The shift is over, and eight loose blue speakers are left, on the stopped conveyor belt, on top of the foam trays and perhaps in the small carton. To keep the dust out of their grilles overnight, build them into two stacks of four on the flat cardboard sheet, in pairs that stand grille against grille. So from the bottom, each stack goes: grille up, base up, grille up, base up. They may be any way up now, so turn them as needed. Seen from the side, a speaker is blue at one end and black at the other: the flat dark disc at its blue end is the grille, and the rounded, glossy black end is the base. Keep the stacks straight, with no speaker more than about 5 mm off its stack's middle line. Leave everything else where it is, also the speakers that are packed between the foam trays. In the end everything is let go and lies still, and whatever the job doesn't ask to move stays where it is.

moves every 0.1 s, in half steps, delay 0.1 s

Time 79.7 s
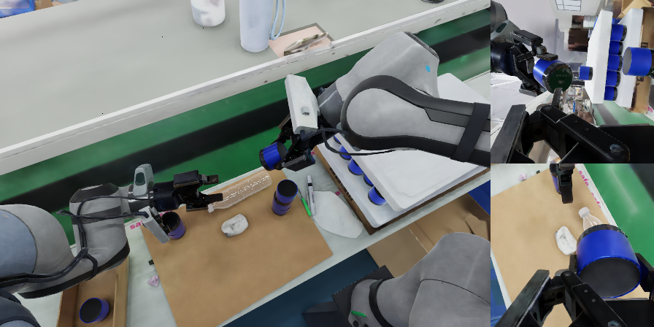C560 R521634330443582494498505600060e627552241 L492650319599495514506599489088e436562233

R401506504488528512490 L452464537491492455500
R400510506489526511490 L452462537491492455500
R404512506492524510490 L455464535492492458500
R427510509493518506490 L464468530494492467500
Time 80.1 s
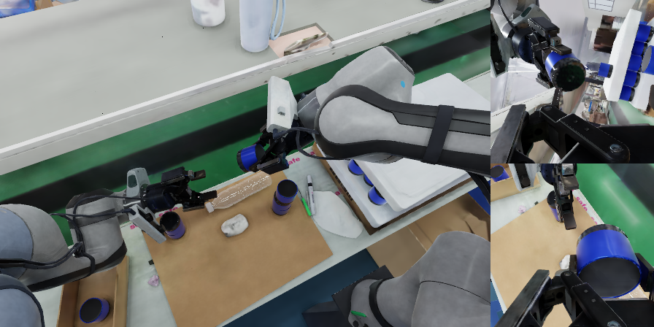C560 R507634329436577497508511599060e623550245 L486648322596478517524595482088e430568238

R439512511494514504490 L473466530496492472500
R446510516494512504490 L481462529497494475500
R447508519497512503490 L486458529497494475500
R448508520498510504490 L489460528498494478500
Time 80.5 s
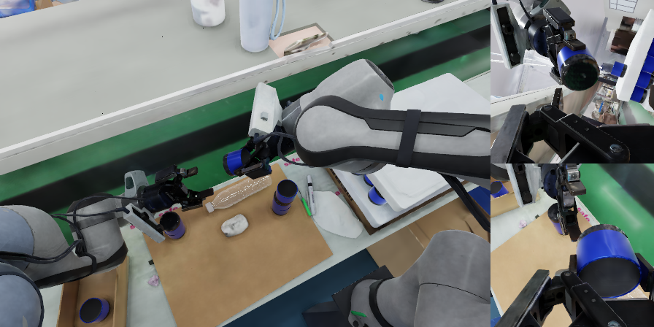C560 R500636328434575498513514598060e619548249 L483646324593469519535591479088e426572240

R453508519499508502490 L489464526500494480500
R457506519499506502490 L490466524500494480500
R462504519499506502490 L490466524501494483500
R464504520499506502490 L488468523501492483500
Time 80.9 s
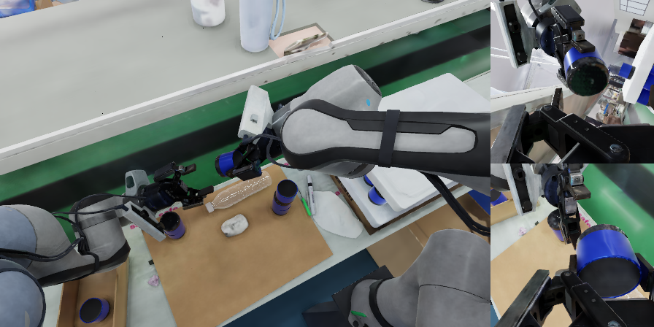C560 R495638328433574499515515598060e615547252 L483645325591465520539589477088e426574241

R466504520 L488466523501492483500
R467504521 L486468522501492483500
R474502522 L487470521502494486500
R478500521 L488472519502494486500
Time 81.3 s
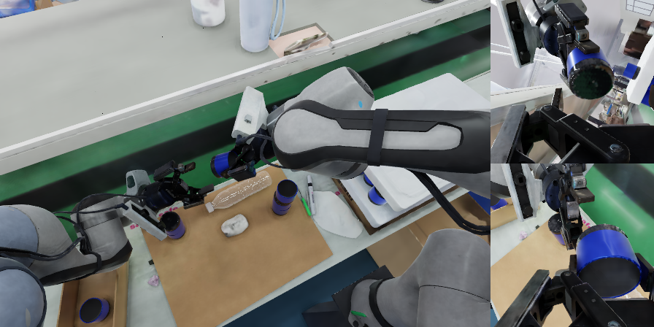C560 R492638328433574499516516597060e613547253 L483644326590462520542587476088e425574242

R481498520 L488472519503494488500
R483498519 L490472518503494488500
R483498519 L490472518503494488500
R483498519 L490470518503494488500
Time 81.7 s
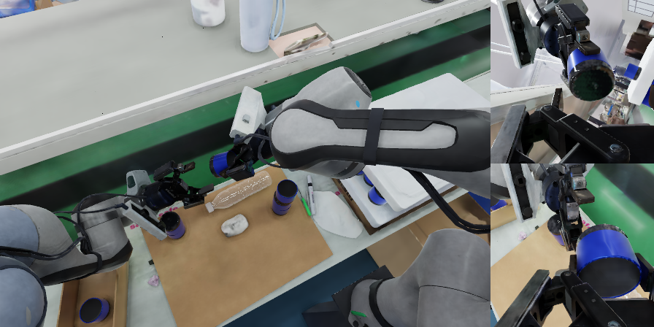C560 R492638328433574499516516597060e612546254 L482644326590461520543587475088e425575242

R483498519 L489472517502494490500
R483498519 L489472517502492490500
R483498519 L489472517504492491500
R487500516 L489472517504492491500
R490502513 L490472518504494491500
R495502507 L490472518504494491500
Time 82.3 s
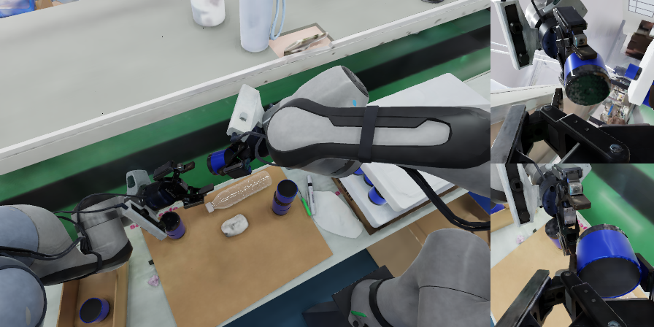C560 R490638330433574500517515597060e611546255 L482644326590461520543587475088e425575242

R498500504 L490472518504494491500
L491474516502494490500
L491474516502494490500
L493478512501494492500
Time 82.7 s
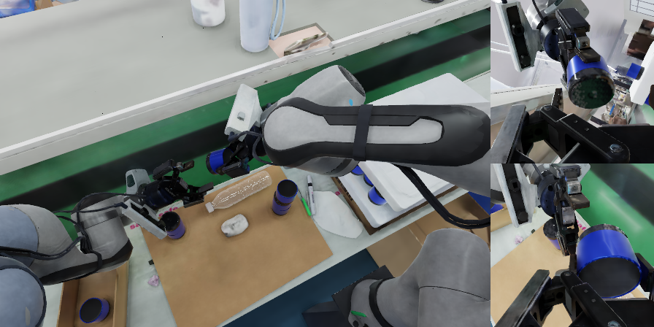C560 R490639330433574500517515597060e610546255 L482643327589460521544586476088e425575242

L493482512503494493500
L494482510503494493500
L494482510503496493500
L494484508503496493500
L492484510503496493500
L492484510503496493500
L492484510502496494500
L494484508502496494500
L494484508502496494500
L500484511502496494500
L505482513502496494500
L507482514502496494500
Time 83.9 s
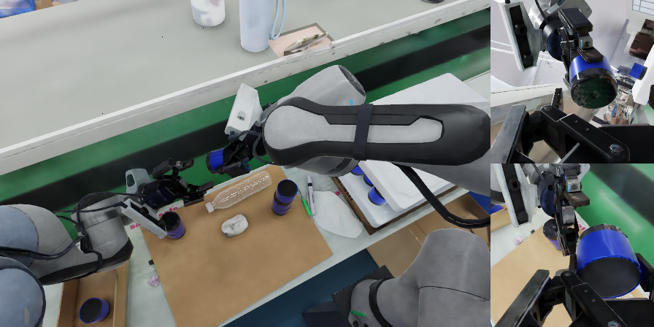C560 R490638331433574500517515597060e610546256 L482642327589459521545586476088e424575242

L511482515502494494500
L512482518500494494500
L513484516500494496500
L515486515
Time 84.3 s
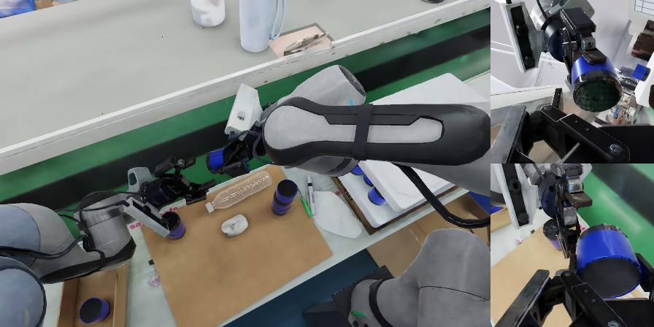C560 R490638331433574500517515597060e610546256 L484641328588458521546586477088e425575242

L515486515
L515486515
L518486514
L521486513
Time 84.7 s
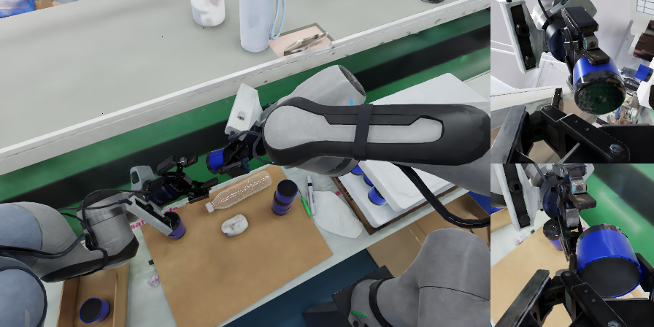C560 R490638331433574500517515597060e610546256 L485640328588457521547585477088e425575242

L521486513
L521486513
L523484512
L521484511
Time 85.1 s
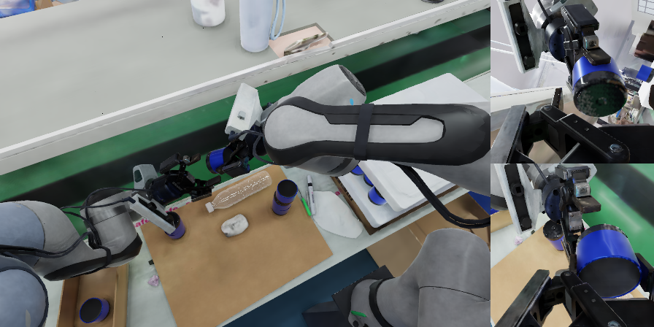C560 R490638331433574500517515597060e610546255 L487639329588457521547585477088e426575242

L523484512
L524482510
L522482509
L522482509
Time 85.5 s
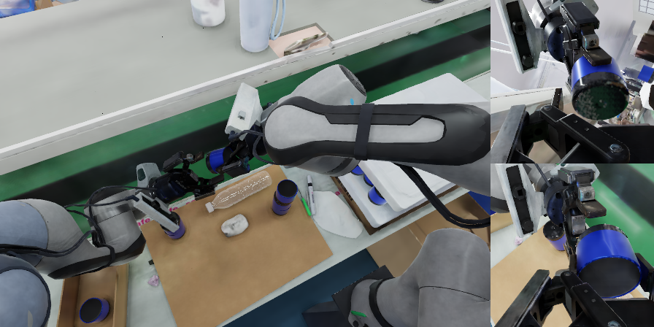C560 R490638331433574500517515597060e610546255 L489638330587456521548585477088e426575243

L524480510
L522480509
L519482506
L514484504
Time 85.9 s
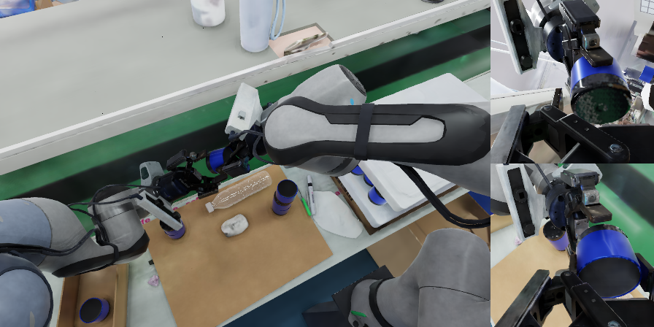C560 R490638331433574500517515597060e610546255 L491638331587456521548584477088e427575243

L509484504
L509484504
L509484504
L509484504
L509484504
L509486499
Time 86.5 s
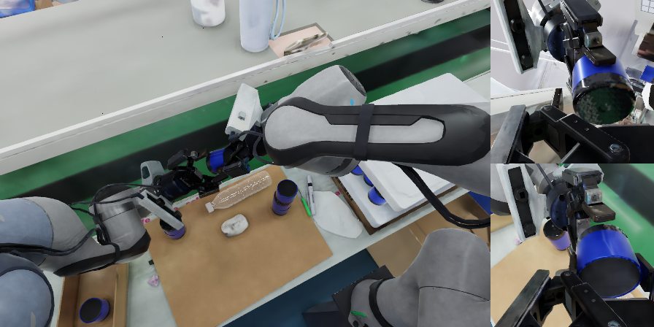C560 R490638330433574500517515597060e610546255 L492637332587455521549584477088e427574243

L508490497
L504496495
L500500496
L496502498
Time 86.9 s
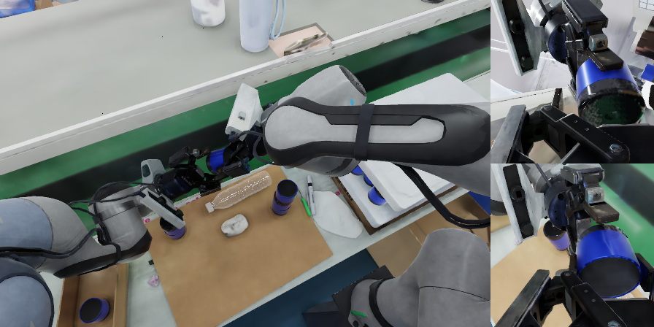C560 R490638330433574500517515597060e610546255 L493635332588457523547585478088e429572242

L496504500
L496504500
L496504500
L496504500
L496504500
L496504500
L496502500
L495502502
L495502502
L496502500
L496502500
L496502500
L496502500
L496502500503500499460
L496502500503500499460
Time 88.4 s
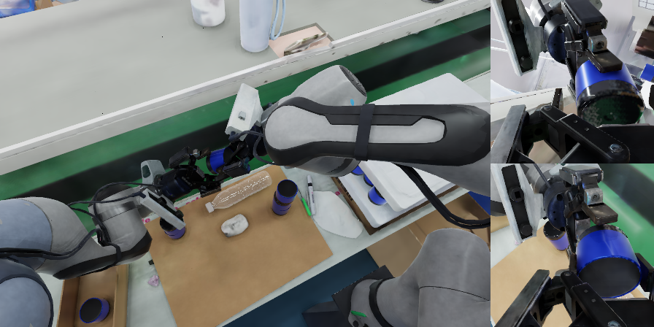C560 R490638330433574500517515597060e610546255 L493635331587457523547585477088e429572241

L497502501503500499460
L497502501503500499460
L498500499503500499460
L498500499503500499460
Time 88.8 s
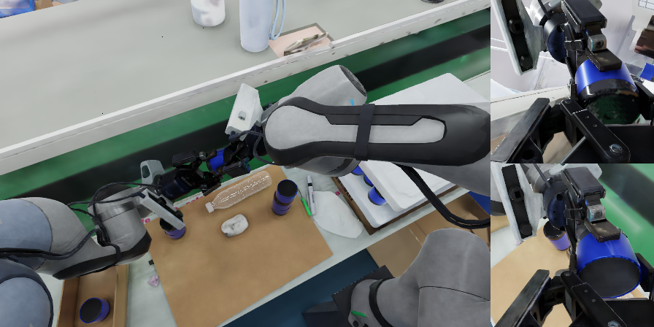C560 R490638330433574500517515597060e610546255 L493636331588458523547585477059e429572241

L498500499503500499460
L498500499
L498500499
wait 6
R500500500500500500529
R500500500500502500529
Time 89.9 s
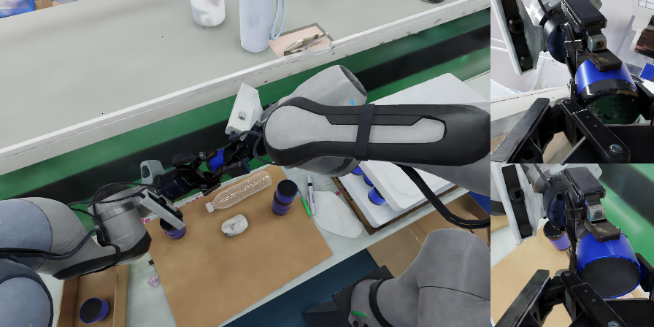C560 R490638330433574500517515597060e610546255 L493636331588457523547585478059e429572241

R500500500500502500529
R500502500500502500522
R500502500500502500510
L504502502
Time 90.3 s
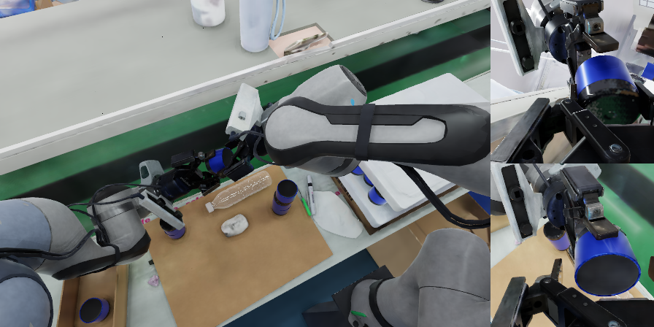C560 R490638330433574500517515597088e610546255 L492635331587457523548585479059e429572241

L504502502
L504502502
hold
L504498502
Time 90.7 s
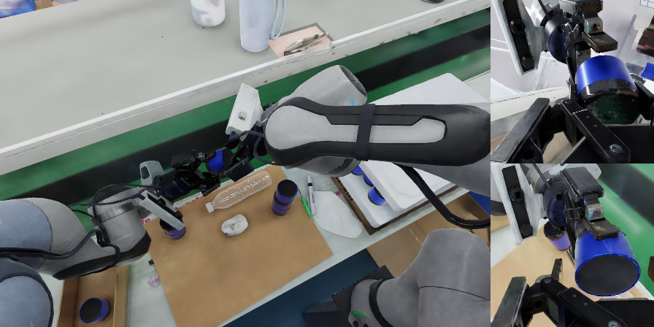C560 R490638330433574500517515597088e610546255 L492636331587457523548585479059e429572242

L504498502
L503498503
R518492499501498498500 L486512503500502504490
R536482497 L471524503501502507490
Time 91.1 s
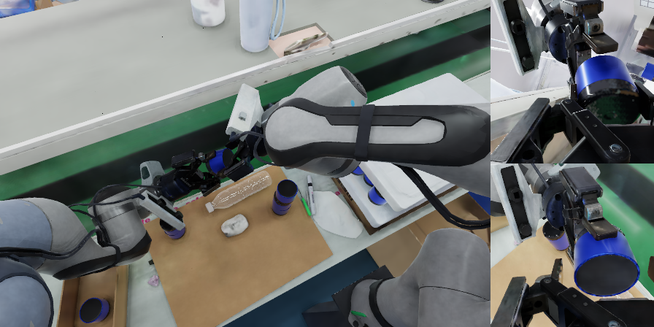C560 R490638330433574501518515597088e611546255 L492636331587457523548585479059e429572242

R566480503507490494500 L478534495505502519490
R592480508510484491500 L489538491507502529490
R592484508508482490500 L500532489509500530490
R598492515512476486500 L522522483511500537490
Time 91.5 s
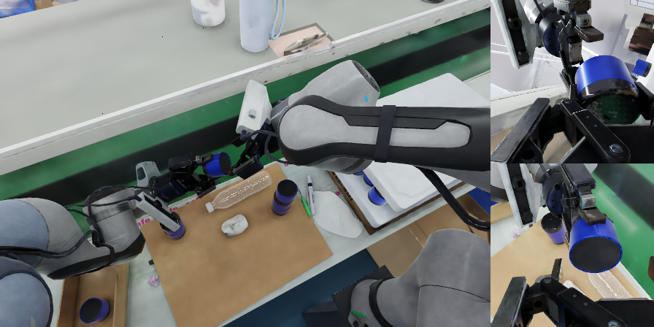C560 R496636331434575501514512598088e615547252 L490640331590462522542589481059e428573242

R601502518517468481500 L540516477513500547490
R583508519516472483500 L540508476510502543490
R585514524517470481500 L552502468511502548490
R590518529520466478500 L558504459513500553490
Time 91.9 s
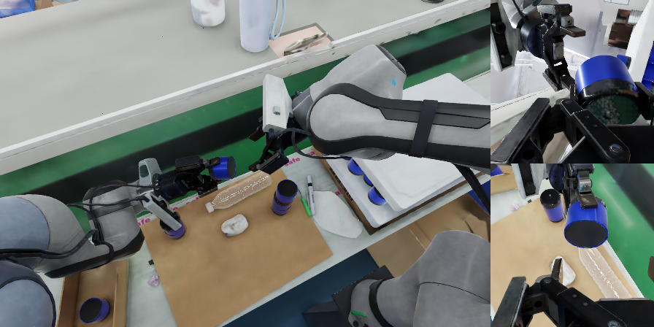C560 R508635333438578498502504600088e621549248 L494643330595475520528595486059e432569240

R599520532523462475500 L563508453515500558490
R606516537523460475500 L566508450515500563490
R609510541524458473500 L564508451517500563490
R611508542524458473500 L559508453517502563490
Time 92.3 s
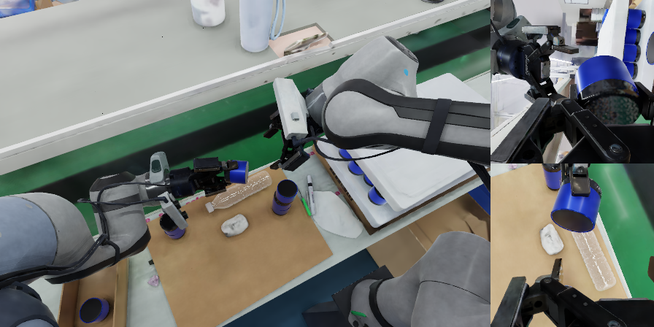C560 R520638337446584497484493599088e623550247 L504645328598497517505600494059e441561233

R584504533517470479500 L535504458512500548490
R585504531516470478500 L528506464513502547490
R593504532519466475500 L525510467514502549490
R579502529513474479500 L515510474512502540490
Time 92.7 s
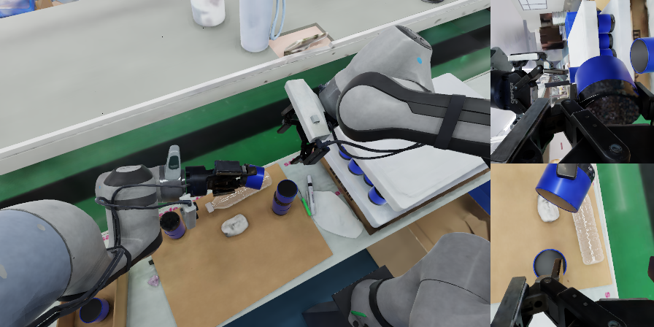C560 R531640341454589498467485593088e624550245 L513646324597518516481598501059e450554225

R588502532516472478500e489498485 L521506476513502542490
R598502534516468476500e489498485 L524506480513504547490
R585502529514474478500 L514504482512502540490
R591500531514472476500 L517500485511504541490
